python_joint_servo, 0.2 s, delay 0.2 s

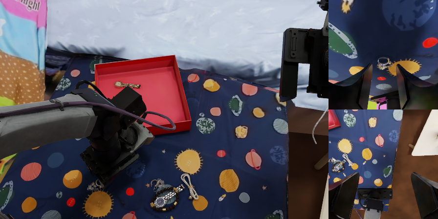R joints -12 84 110 -87 -5 -11, 274 -279 306, 49 0 -87, 0 -100 1, 87. L joints -34 95 55 -51 0 9, 195 108 25, -1 1 -100, -67 -74 0, 40. Camera -47 -71 708, 55 7 -83, 12 -99 0
right.servo_j([-0.209, 1.473, 1.919, -1.510, -0.095, -0.190])
right.gripper.move(0.087)
left.servo_j([-0.585, 1.652, 0.962, -0.896, 0.003, 0.153])
left.gripper.move(0.040)

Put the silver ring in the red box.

left.servo_j([-0.583, 1.684, 0.939, -0.839, 0.003, 0.155])
left.gripper.move(0.041)
